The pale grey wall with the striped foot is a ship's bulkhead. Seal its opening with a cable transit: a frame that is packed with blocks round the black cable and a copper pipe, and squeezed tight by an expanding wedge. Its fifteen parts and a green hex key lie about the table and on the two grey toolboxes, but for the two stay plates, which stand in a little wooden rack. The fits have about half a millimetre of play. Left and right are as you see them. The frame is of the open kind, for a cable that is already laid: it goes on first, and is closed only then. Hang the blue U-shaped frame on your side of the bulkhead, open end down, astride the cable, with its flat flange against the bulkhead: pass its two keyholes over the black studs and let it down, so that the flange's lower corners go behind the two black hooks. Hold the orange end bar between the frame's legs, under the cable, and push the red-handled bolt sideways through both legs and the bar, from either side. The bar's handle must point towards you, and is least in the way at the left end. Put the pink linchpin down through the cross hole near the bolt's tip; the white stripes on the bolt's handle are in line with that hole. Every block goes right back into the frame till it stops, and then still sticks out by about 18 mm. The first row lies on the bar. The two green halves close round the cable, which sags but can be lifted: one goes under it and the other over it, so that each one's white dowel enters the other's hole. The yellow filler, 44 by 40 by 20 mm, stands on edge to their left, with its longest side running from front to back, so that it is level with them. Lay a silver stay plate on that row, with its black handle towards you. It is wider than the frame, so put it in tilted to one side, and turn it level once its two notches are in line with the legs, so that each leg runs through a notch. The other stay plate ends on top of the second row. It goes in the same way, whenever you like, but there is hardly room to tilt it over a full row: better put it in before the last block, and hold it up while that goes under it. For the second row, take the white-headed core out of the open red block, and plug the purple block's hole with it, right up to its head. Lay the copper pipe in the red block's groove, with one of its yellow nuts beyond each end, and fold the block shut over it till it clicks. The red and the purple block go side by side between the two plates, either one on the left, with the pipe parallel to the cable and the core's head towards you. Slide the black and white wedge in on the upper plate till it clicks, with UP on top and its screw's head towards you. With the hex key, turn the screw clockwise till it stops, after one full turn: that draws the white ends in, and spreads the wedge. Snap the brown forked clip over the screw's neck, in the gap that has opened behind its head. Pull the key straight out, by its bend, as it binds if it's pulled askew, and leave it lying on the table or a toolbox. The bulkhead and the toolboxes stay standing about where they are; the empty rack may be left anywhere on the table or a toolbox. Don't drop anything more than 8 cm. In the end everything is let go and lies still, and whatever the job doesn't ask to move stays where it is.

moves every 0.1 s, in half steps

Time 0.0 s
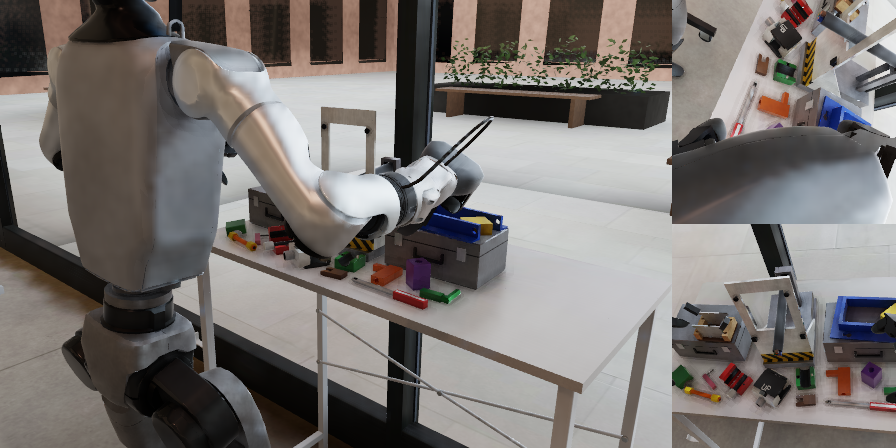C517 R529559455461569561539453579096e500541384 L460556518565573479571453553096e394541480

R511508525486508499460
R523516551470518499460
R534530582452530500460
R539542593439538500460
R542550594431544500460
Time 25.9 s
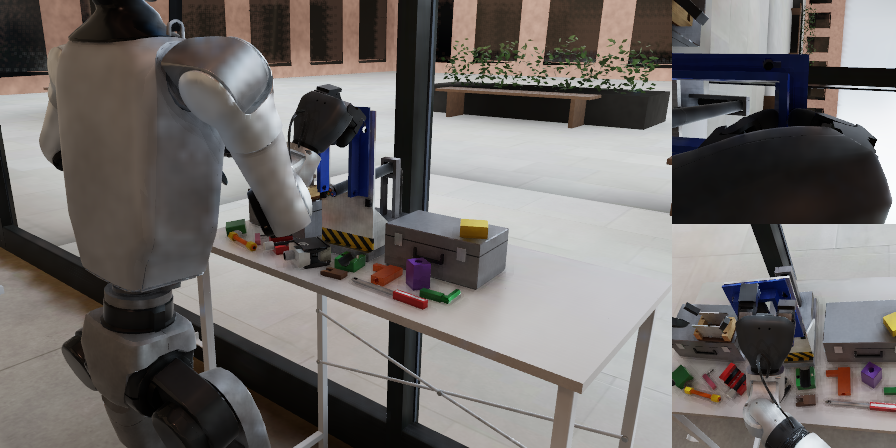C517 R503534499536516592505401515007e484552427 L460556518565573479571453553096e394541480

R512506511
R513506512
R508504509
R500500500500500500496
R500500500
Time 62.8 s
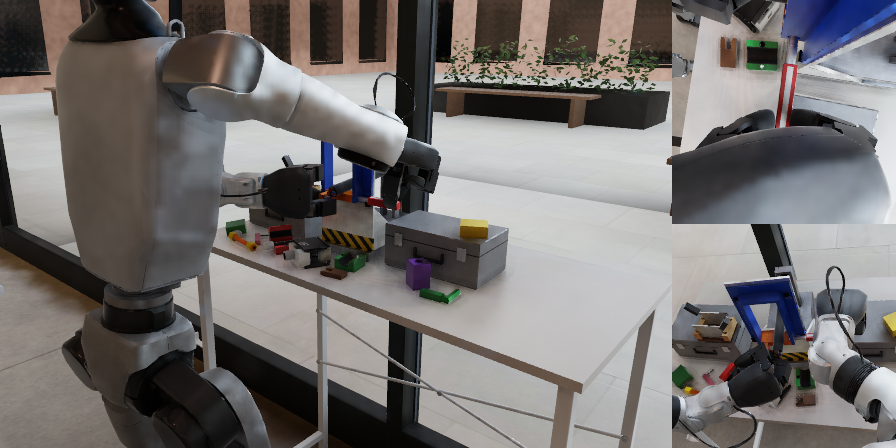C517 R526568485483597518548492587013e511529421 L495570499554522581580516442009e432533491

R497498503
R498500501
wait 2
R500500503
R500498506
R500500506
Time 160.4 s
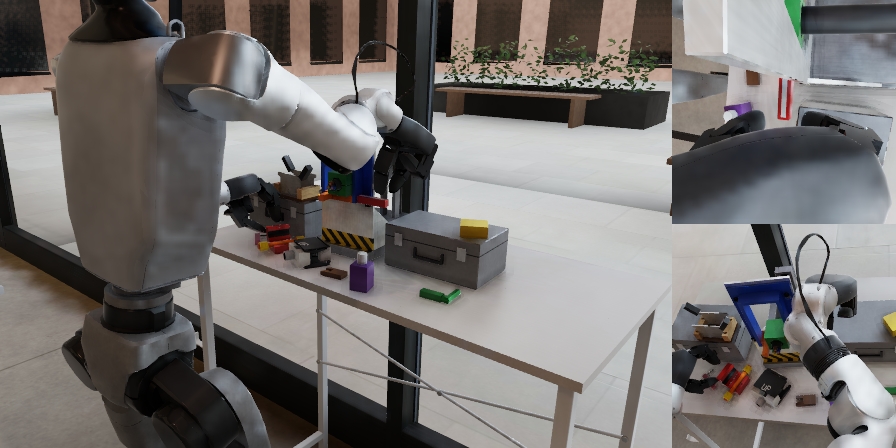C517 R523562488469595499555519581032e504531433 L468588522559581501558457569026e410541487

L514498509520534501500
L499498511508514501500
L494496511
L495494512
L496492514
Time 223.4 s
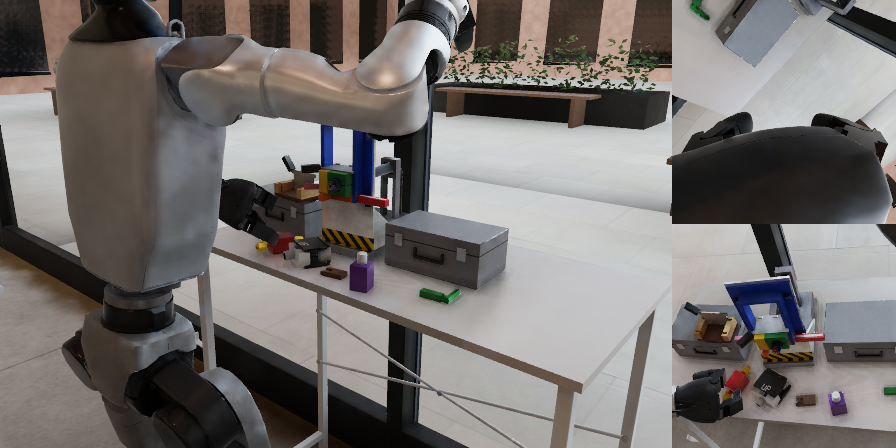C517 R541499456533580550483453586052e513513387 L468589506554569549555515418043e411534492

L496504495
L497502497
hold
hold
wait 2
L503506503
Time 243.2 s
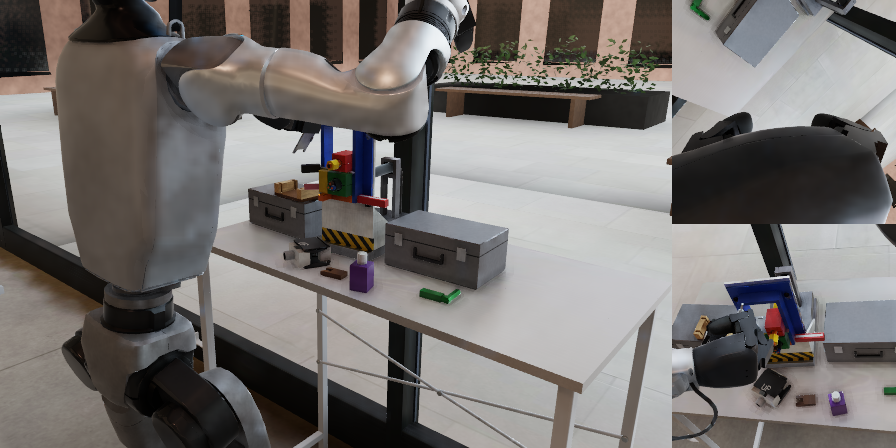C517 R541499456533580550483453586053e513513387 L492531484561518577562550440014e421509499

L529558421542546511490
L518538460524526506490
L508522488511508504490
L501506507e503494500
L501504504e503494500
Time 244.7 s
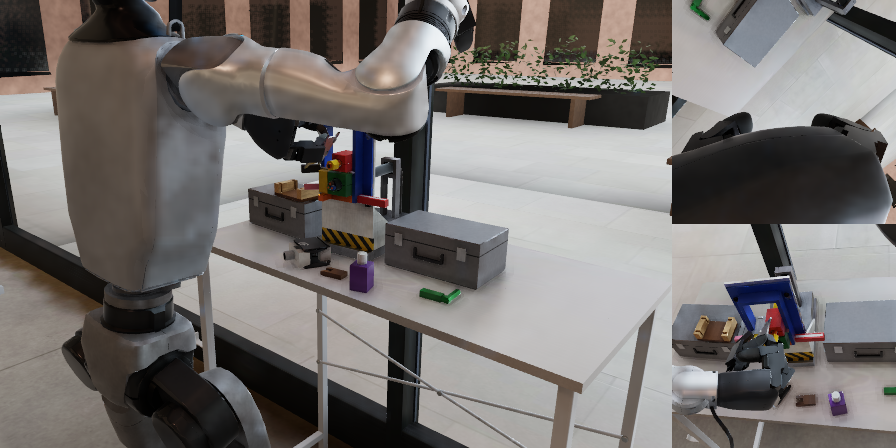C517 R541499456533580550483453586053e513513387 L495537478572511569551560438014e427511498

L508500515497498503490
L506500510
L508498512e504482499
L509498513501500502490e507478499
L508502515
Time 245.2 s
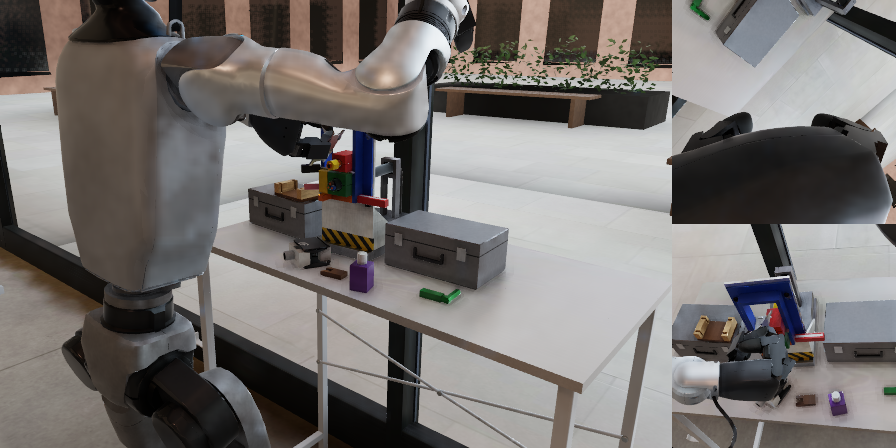C517 R541499456533580550483453586053e513513387 L497537480571512569551560438014e428509498

L506508516500498506490
L505502514
L506500513
L509500513
L510498515
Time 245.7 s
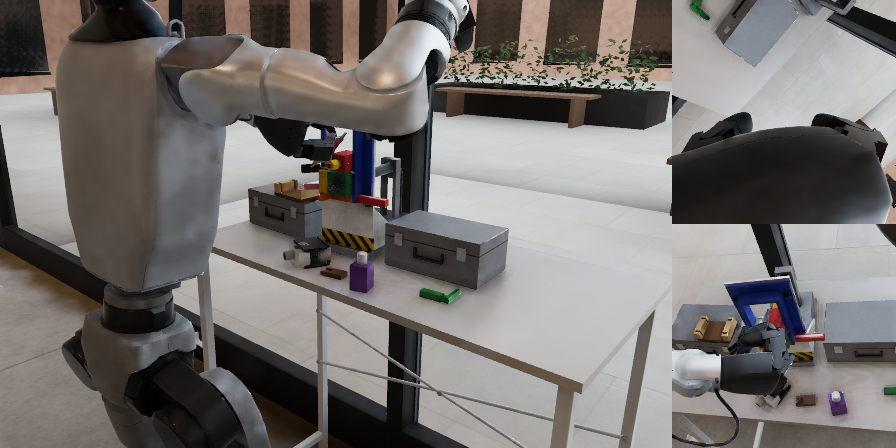C517 R541499456533580550483453586053e513513387 L498538483570513570550561438014e428508498

L512496514e509482498
L512496514e509480498
L510500515
L509504516
L510500515
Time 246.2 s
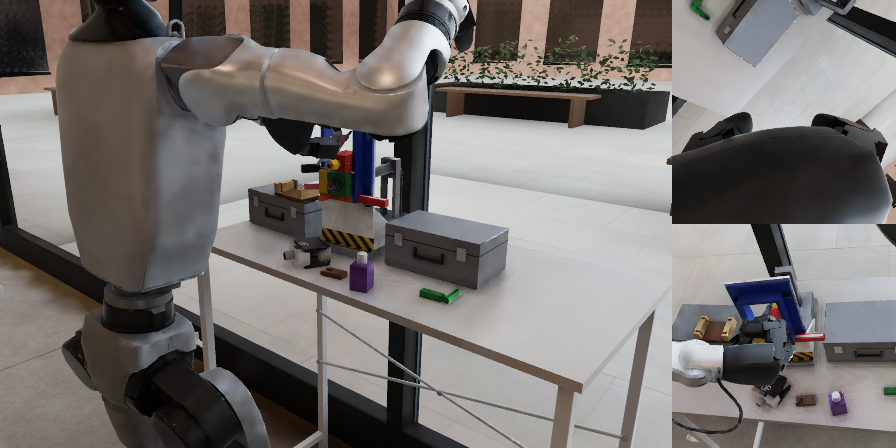C517 R541499456533580550483453586053e513513387 L500538486570513570550561438014e429506498

L510498515
L510498515
L512498516e510484496
L513498515e512482495
L512500516
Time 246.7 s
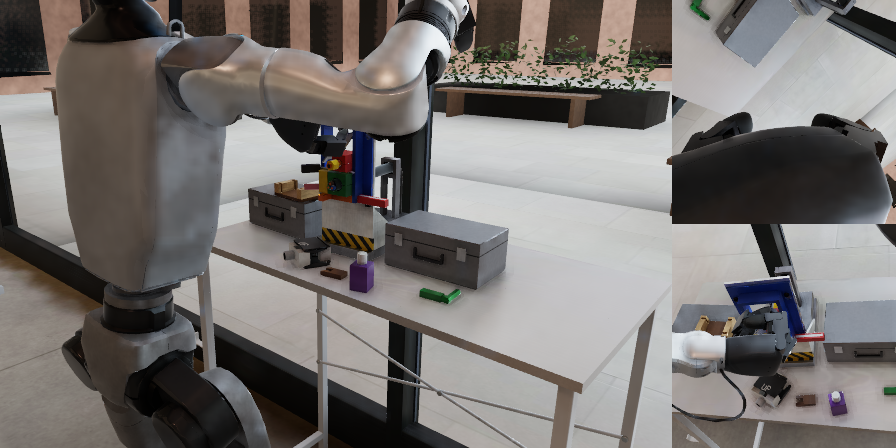C517 R541499456533580550483453586053e513513387 L503538489571513570550561438014e431505497

L508502515
L507504508507498508490
L506508500510500515490
L504508499510500515490
L503510500514498519490e524472487
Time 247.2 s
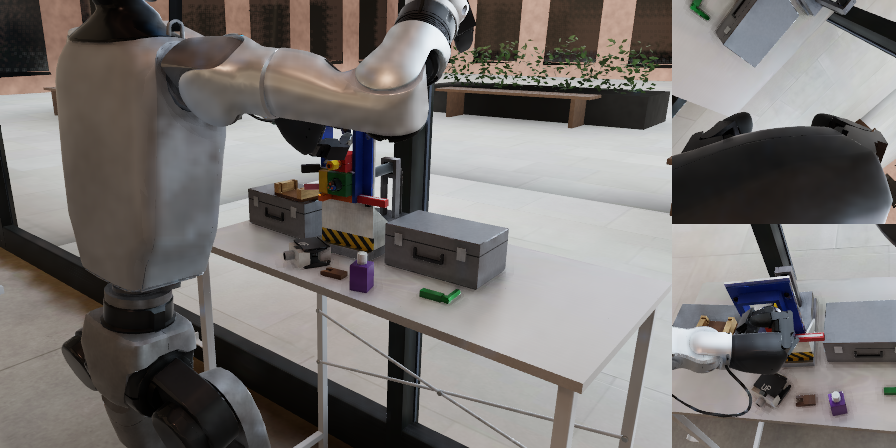C517 R541499456533580550483453586053e513513387 L504539489570514570546567441014e434503496

L504512499520498525490e531466481
L504514499521498530490
L501518504518496527490
L501516504517498525490
L501514504518498524490
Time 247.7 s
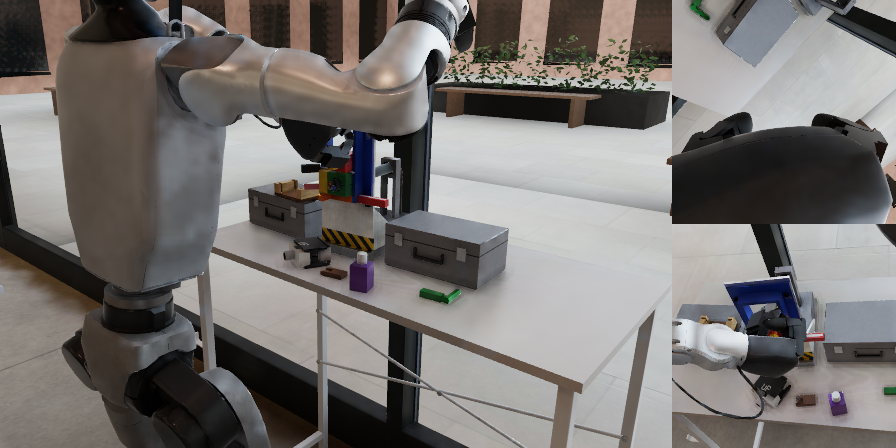C517 R541499456533580550483453586053e513513387 L505541488567516572534580450014e440498492

L503514503520498525490
L504514505521498530490
L501510504514498522490
L501510504513498521490
L501510504514498519490
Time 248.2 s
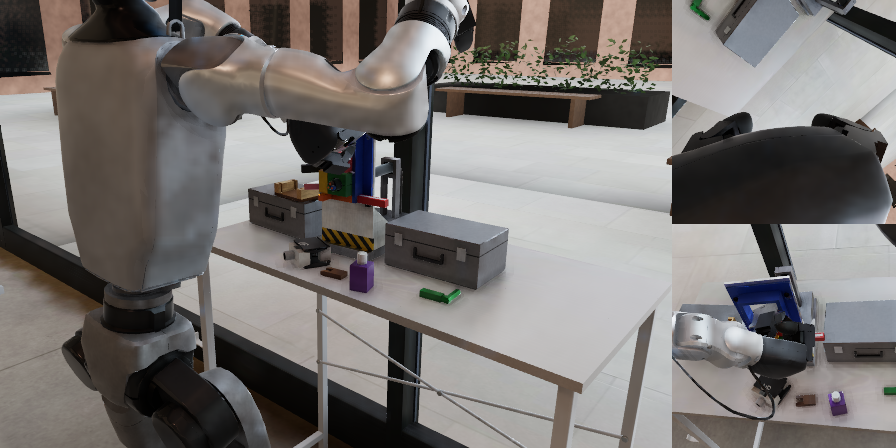C517 R541499456533580550483453586053e513513387 L506543488564518575519591462014e446495488

L501514504518498524490
L500514503518498524490
L498516504521498530490
L498516504522498531490
L497514505515498524490
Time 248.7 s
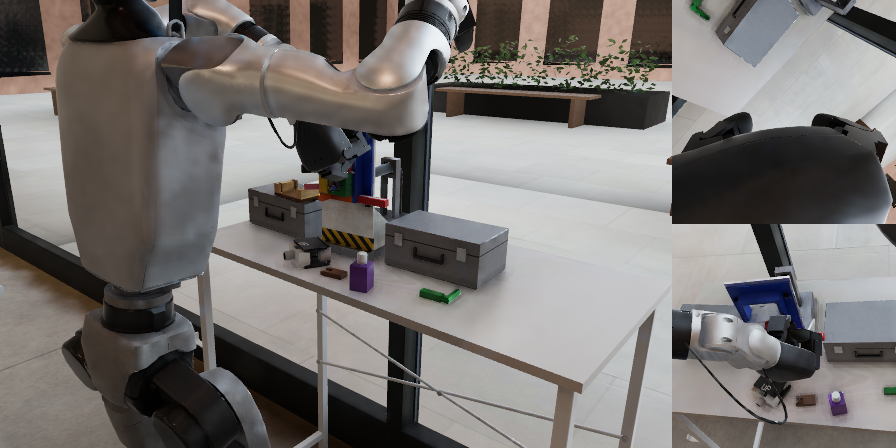C517 R541499456533580550483453586053e513513387 L507546487561517577502597477014e452494481

L500512506514498522490
L500512506515498524490
L500514506516498521490
L500514506511500512490
L500508506505500506490
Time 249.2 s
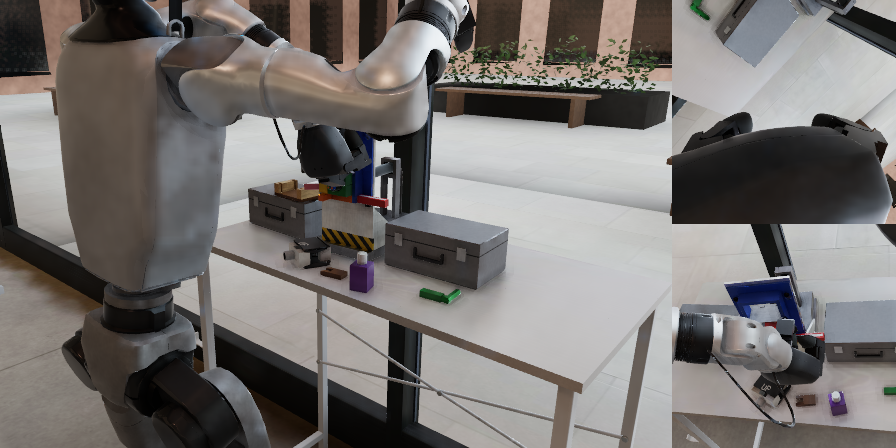C517 R541499456533580550483453586053e513513387 L507549487559518579490598486014e456495477

L500504506
L498502504
L498502504
L498502504
L498502504
L498502504
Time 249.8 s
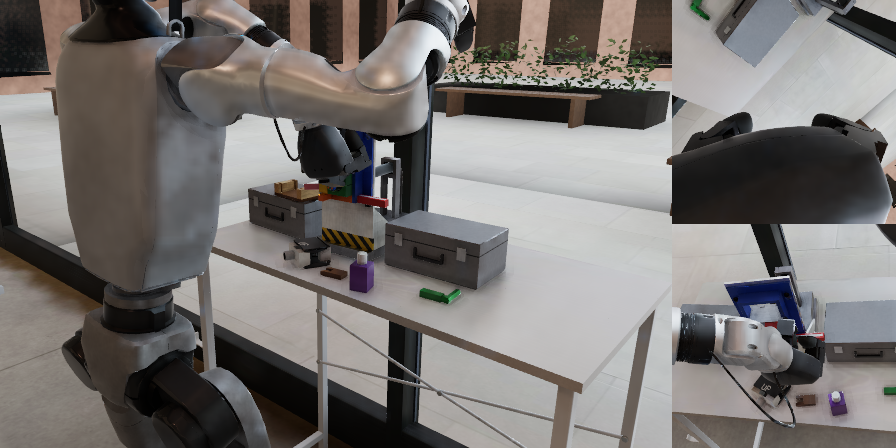C517 R541499456533580550483453586053e513513387 L507549488559518579489598486014e457495476

L498502504
hold
L498502504501498502538
L497500503501498502538
L500500503502498499531
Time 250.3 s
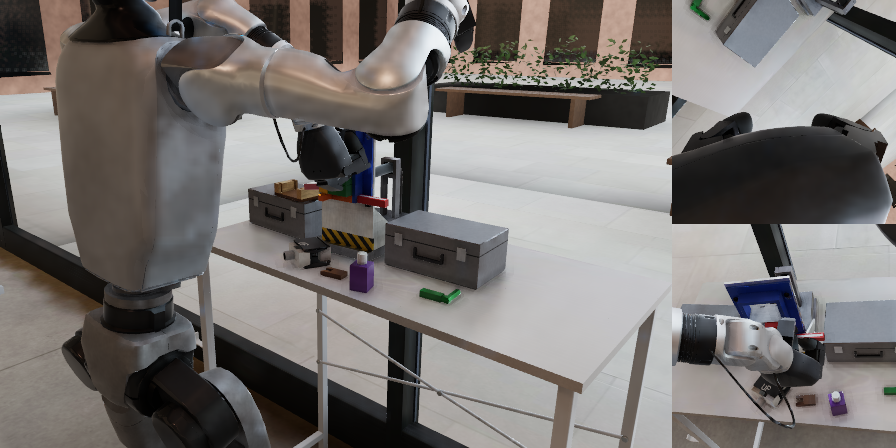C517 R541499456533580550483453586053e513513387 L507550487559519579487598486030e457496476

L501496504503498497520
L501496502502500499513
L501496502502500499509
L501496502500500500507
L501496502500500500506
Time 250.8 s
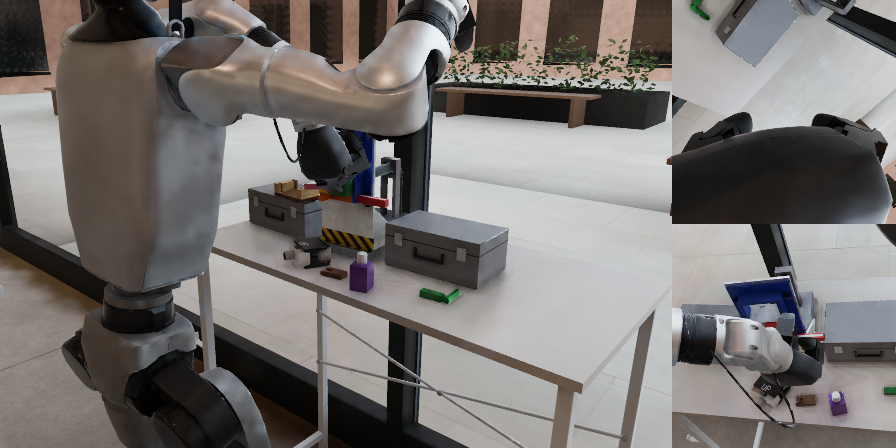C517 R541499456533580550483453586053e513513387 L506550488558519579487598486041e457496476

L500496500500500500505
L502496499500500497505
L491496487500500500505
L482494473500500500505
L467498471483492496505
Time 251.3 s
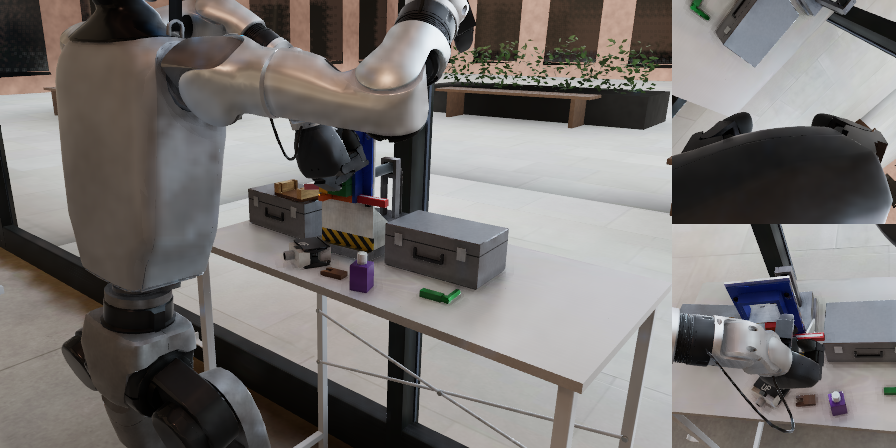C517 R541499456533580550483453586053e513513387 L506549486558518579488598487042e456495476

L456502474468482491500
L449506478447472485500
L448512474435470483500
L452512473428470481500
L458512467426472479500
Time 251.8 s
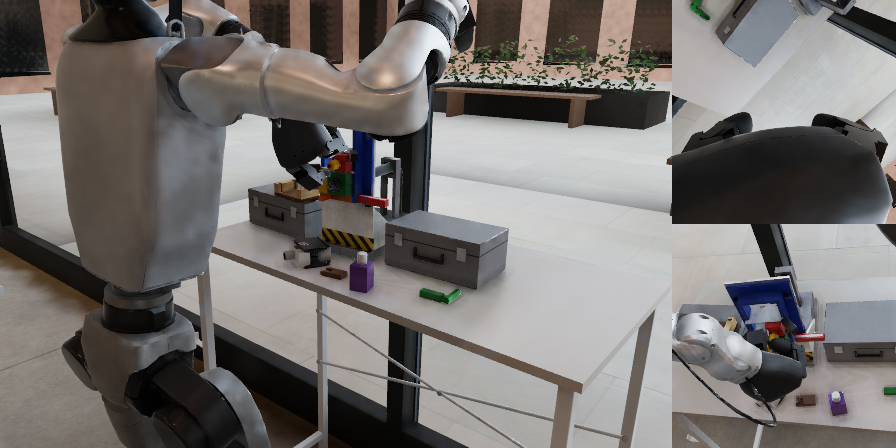C517 R541499456533580550483453586053e513513387 L494550484542544579508585448043e444495489

L464510465425474478500
L468510464422476478500
L473506463421480479500
L474504461421484479500
L479504460420484482500
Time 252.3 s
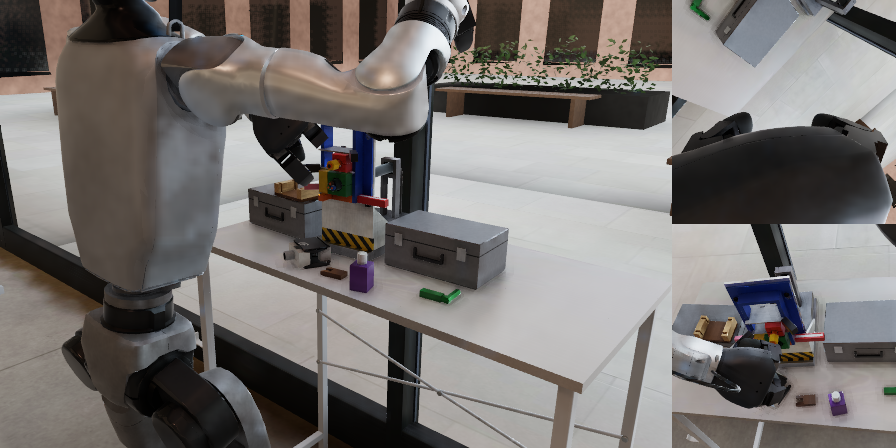C517 R541499456533580550483453586053e513513387 L487552481536574557531548418043e430502497

L480504459419484483500
L484504458419484489500
L486504459417484490500
L491504460418482494500
L493506464418480497500
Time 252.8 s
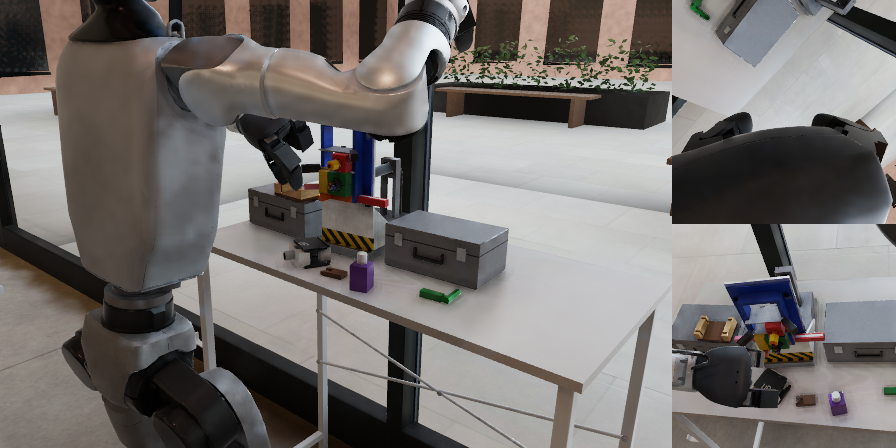C517 R541499456533580550483453586053e513513387 L482556473535593506548488413043e420511499

L497506463418478503500
L497508463417478506500
L501510462419476510500
L504512462421474513500
L509514465425468520500
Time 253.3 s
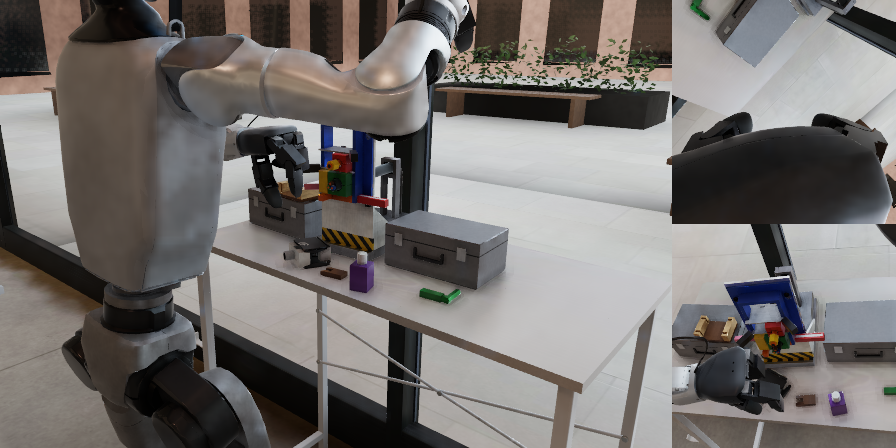C517 R541499456533580550483453586053e513513387 L481559467532588464564452440043e419519498

L515514468429464525500
L525518473434458531500
L530522479440454534500
L538526488446448539500
L543528494452446542500
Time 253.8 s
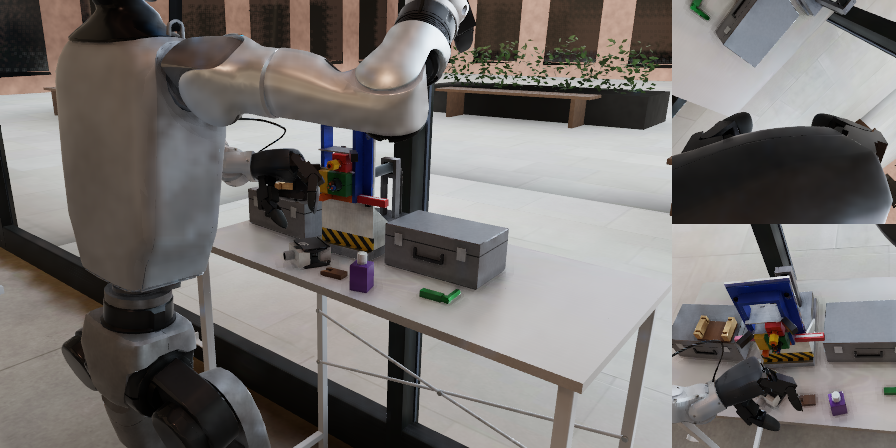C517 R541499456533580550483453586053e513513387 L486565463529572437588453488043e421528495

L548530500457442542500
L549534505462440544500
L550536509466436543500
L550538512469432540500
L549538513473430536500
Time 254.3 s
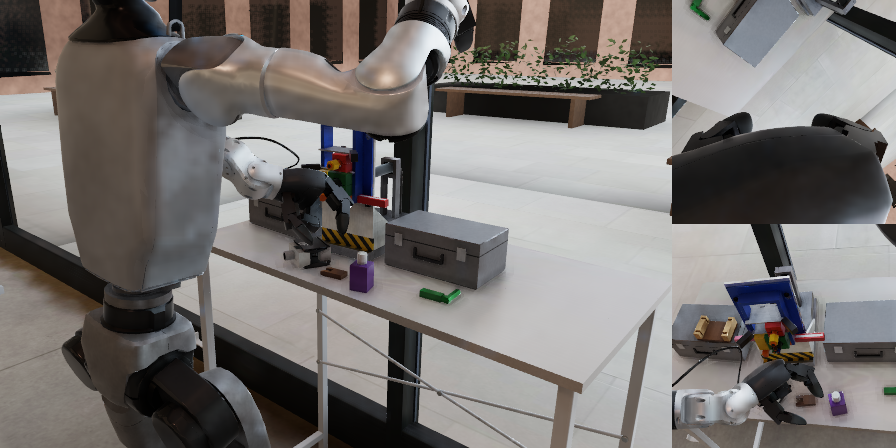C517 R541499456533580550483453586053e513513387 L498574465539565435589489544043e431536489

L549540516478428535500
L544536517482432531500
L539536517485436526500
L526528515490450519500
L518520508492464512500
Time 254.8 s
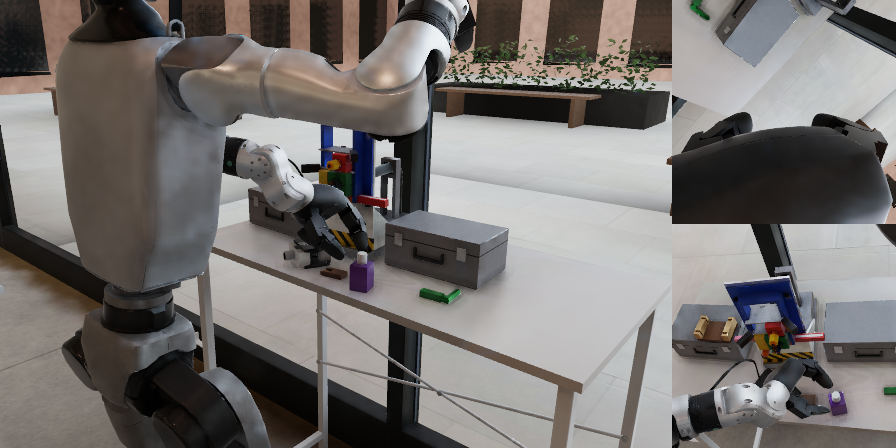C517 R541499456533580550483453586053e513513387 L507582469553568450560511579043e441542478

L508508501495482507500
L505502493496494501500
L502498487
L502496487
L502496485
L502496485
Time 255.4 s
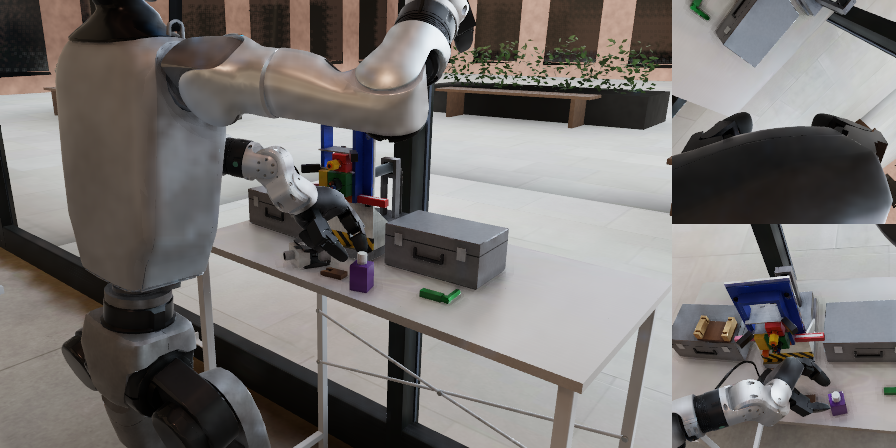C517 R541499456533580550483453586053e513513387 L508583470554569453555513583043e443542477

L502496487
L502496490
L500498494
hold
hold
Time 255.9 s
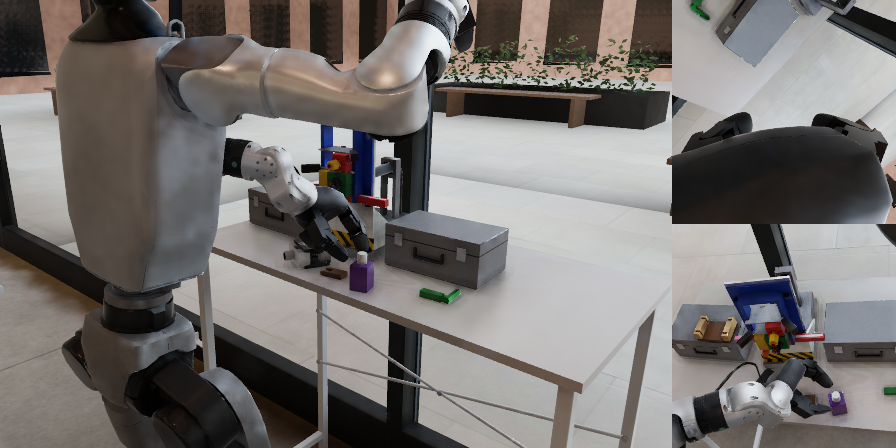C517 R541499456533580550483453586053e513513387 L508583469555568452556513582043e442542476

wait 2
L503506497
L505510496
L507516496
L504520499503498503500
L503516497
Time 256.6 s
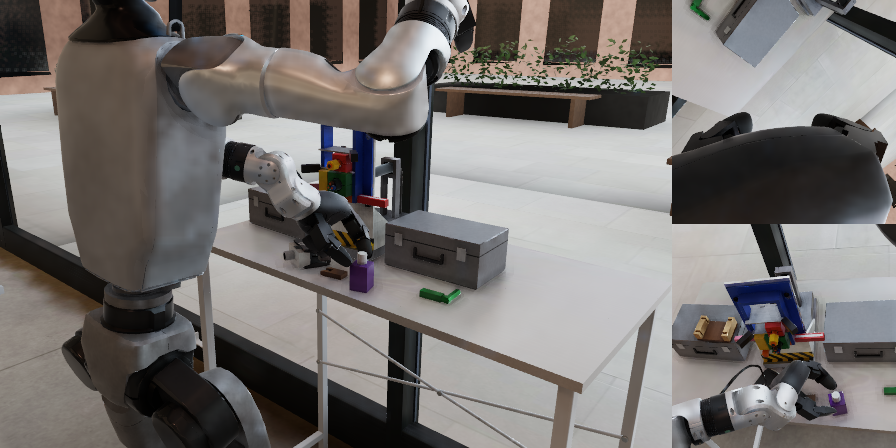C517 R541499456533580550483453586053e513513387 L509584467555568452556513582043e444543474

L502516499
L503516497
L505518496
L505518496
L503516497
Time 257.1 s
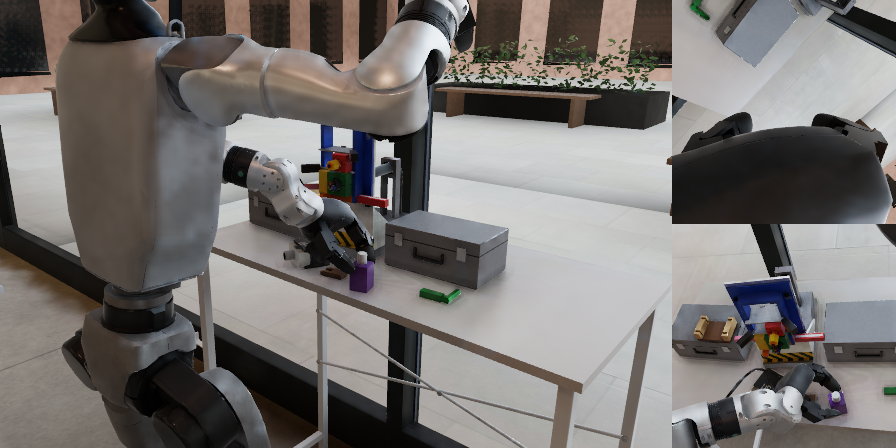C517 R541499456533580550483453586053e513513387 L511587466555568452555513582043e445543472

L500510500
L498506501
L498504501
L498504501
L497504500
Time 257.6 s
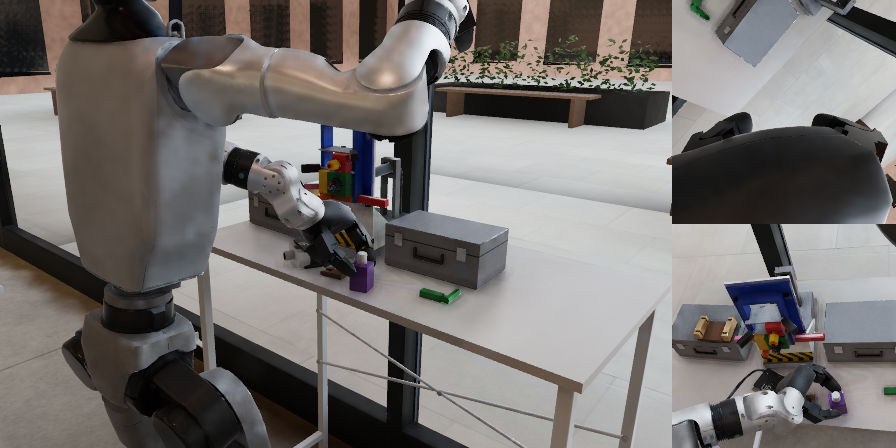C517 R541499456533580550483453586053e513513387 L511588466555569453555513583043e446543471

hold
hold
hold
L500500500500500500460
L500500500500500500460
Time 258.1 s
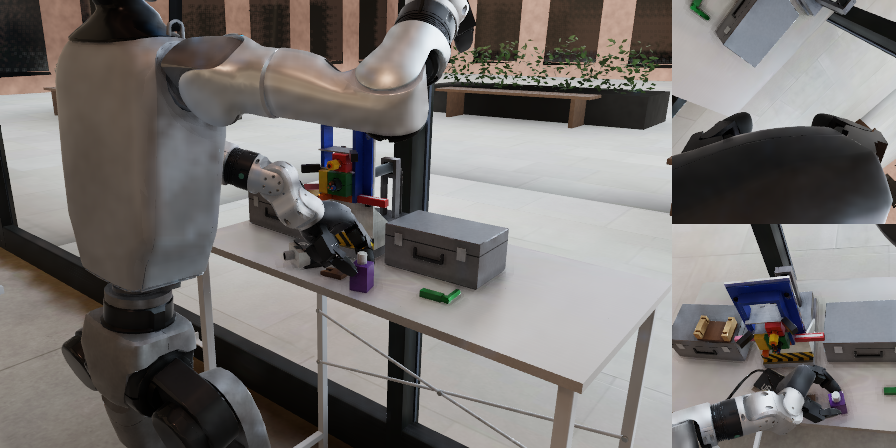C517 R541499456533580550483453586053e513513387 L510588466555569453555513582032e446543471

L500500500500500500467
L500500500500500500474
L500500500500500500474
L500500500500500500474
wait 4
L496484498
L493468495502500496490
L484460503519502476490
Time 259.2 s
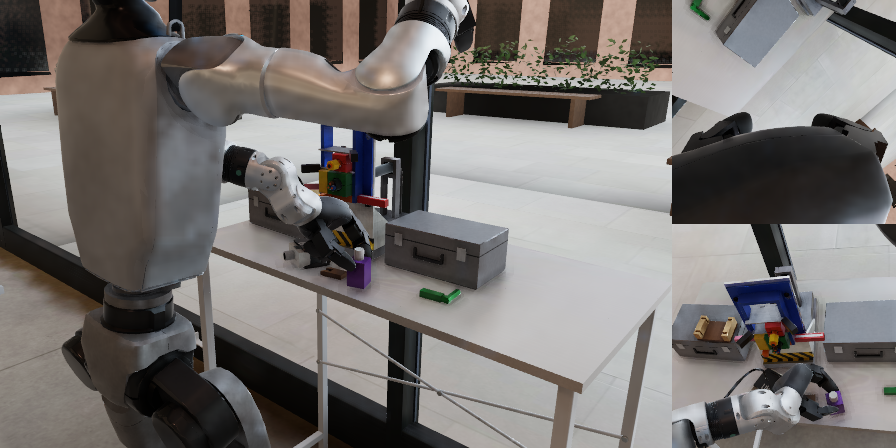C517 R541499456533580550483453586053e513513387 L509586467556569454555510583030e443544473

L475462511534504457490
L463456524551506443490
L457444527558506436490
L449432526564506436490
L443428526567506439490
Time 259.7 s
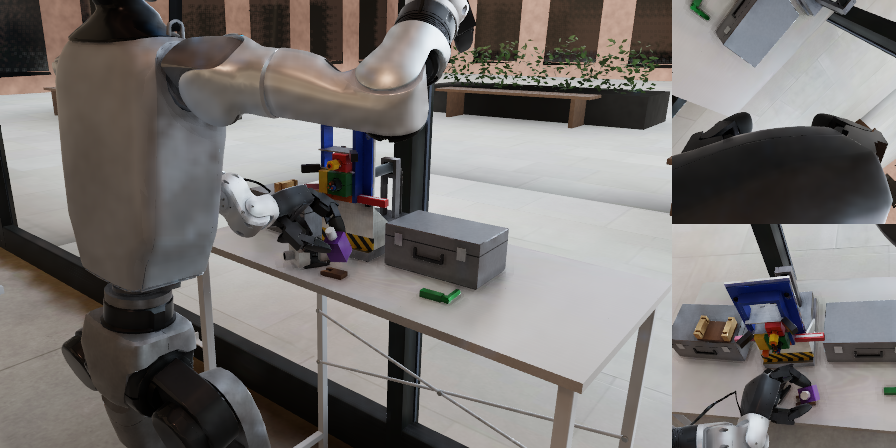C517 R541499456533580550483453586053e513513387 L498578474579558479551457575030e427548479

L441424527570504447490
L440424528571504451490
L445426532574502457490
L451428535576500460490e451492508
L468430536579500463490e460500497
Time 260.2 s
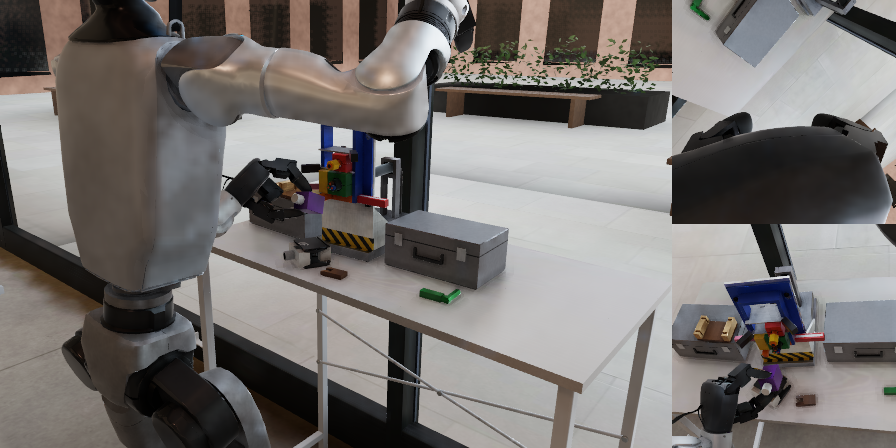C517 R541499456533580550483453586053e513513387 L485563481594535503531412537030e416545484

L480424541582498463490
L501428541574498470490
L510440533565498478490
L511462522539498487490
L505480514519496491490
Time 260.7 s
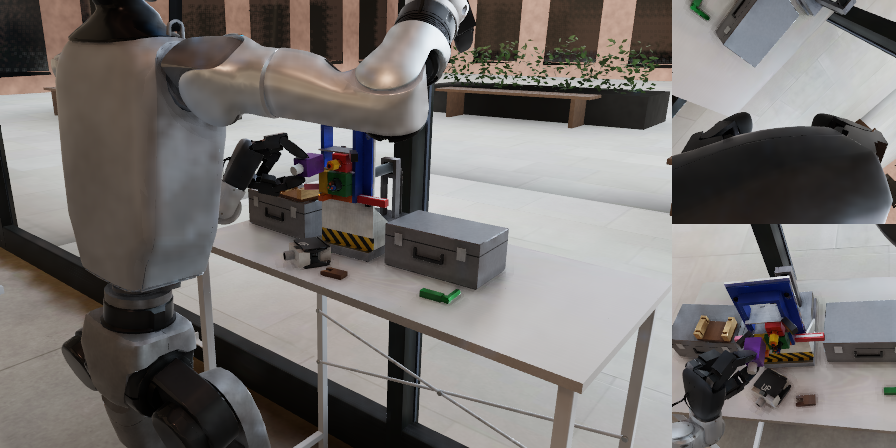C517 R541499456533580550483453586053e513513387 L486552487598514513515401494030e414545484

L499492508505496496490
L499494508
L498496507
L498498507
L500498506
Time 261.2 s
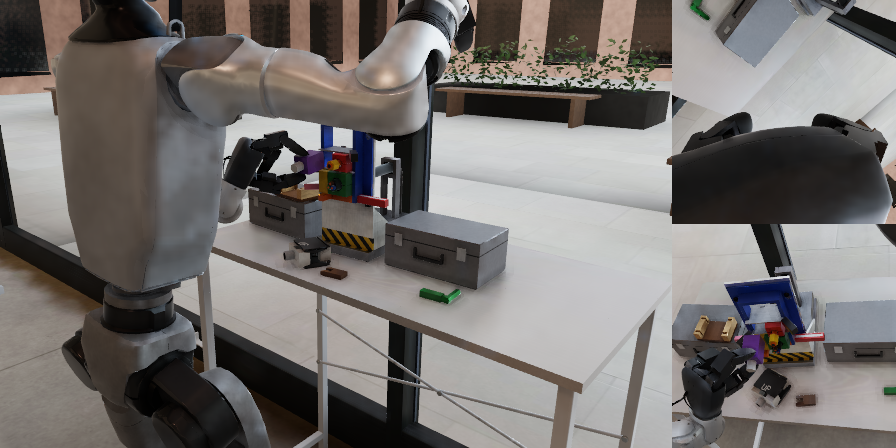C517 R541499456533580550483453586053e513513387 L486551487598512514513401493029e414545484

L498498504
hold
hold
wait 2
L504504502
L508506506503500500490
